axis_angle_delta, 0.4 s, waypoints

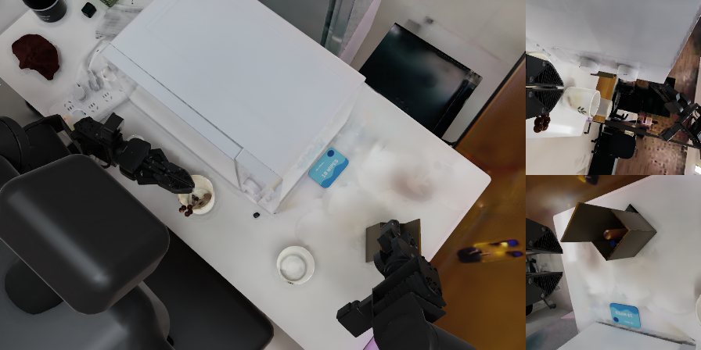R 438 -260 229, 53 23 -82, -6 97 23, 23. L 217 106 120, 34 -93 -10, -91 -36 21, 5. Camera 165 -182 1124, 18 19 -97, 72 -69 0

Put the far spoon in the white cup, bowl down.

right position: 0.0 0.0 0.0; rotation: -0.34 -0.88 0.32 0.1; gripper: 2.3
left position: 1.4 0.3 11.6; rotation: 0.30 -0.91 -0.30 0.4; gripper: 0.0
